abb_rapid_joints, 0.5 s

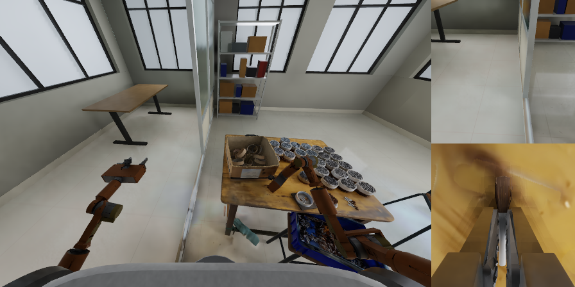R joints 120 -79 -82 -94 25 109 -26, 535 -357 16, 14 12 -98, 65 -76 0, 3. L joints 88 103 -90 -116 23 31 -20, 590 446 205, 99 -2 -16, -2 -100 -1, 84. Base. Camera 116 0 719, 77 0 -64, 0 -100 0
T_ROB_R: MoveAbsJ [120.2,-79.4,-82.1,-94.4,25.4,108.8,-26.4], vmax, fine, tool0;
T_ROB_R: g_MoveTo 2.5;
T_ROB_L: MoveAbsJ [87.9,102.9,-90.1,-115.9,23.1,30.8,-19.6], vmax, fine, tool0;
T_ROB_L: g_MoveTo 83.7;
Set_base [0.0,0.0,0.0];

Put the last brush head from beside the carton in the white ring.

T_ROB_R: MoveAbsJ [118.6,-78.0,-72.5,-103.3,20.7,122.9,-9.5], vmax, fine, tool0;
T_ROB_R: g_MoveTo 0.4;
Set_base [0.0,0.0,0.1];
